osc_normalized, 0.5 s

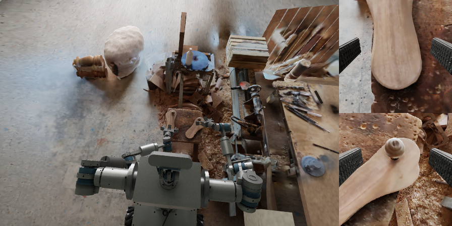R 662 -242 78, 55 20 -81, 35 -94 1, 89. L 585 31 37, 64 -2 -77, -5 -100 -1, 93. Camera -127 -4 1559, 49 3 -87, 10 -99 2

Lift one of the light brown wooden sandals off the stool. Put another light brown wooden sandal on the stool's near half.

[0.096, 0.034, -0.130, 0.005, 0.005, 0.018, -0.44, 0.093, -0.013, -0.123, -0.013, 0.005, -0.002, -0.99]
